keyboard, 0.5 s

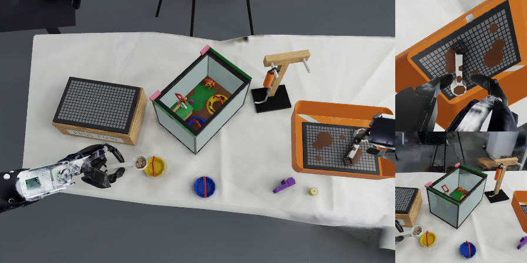R 408 704 237, -11 98 16, -82 -18 55, 26, tips 20 2 148, 13 50 146, 0 30 93, -13 21 91, -33 33 92. L -180 696 189, 80 59 13, -16 0 99, 8, tips 18 19 145, 29 54 135, 28 31 78, 40 30 74, 52 31 72. Camera 770, 0 93 37, 100 0 0

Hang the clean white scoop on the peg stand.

R> z4 L> d16 r4 w2 q4 x8
